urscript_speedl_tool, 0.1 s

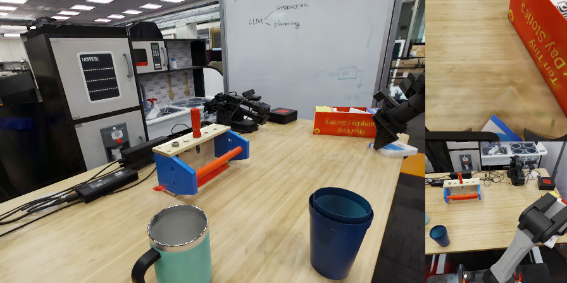R 559 322 739, -49 74 45, 68 -1 74, 71. Camera 342, -2 36 93, 100 5 0

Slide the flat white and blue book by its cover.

speedl(in_tool([0.003, -0.003, -0.002, -0.01, 0.05, -0.03]), a=5)
rq_move(12)
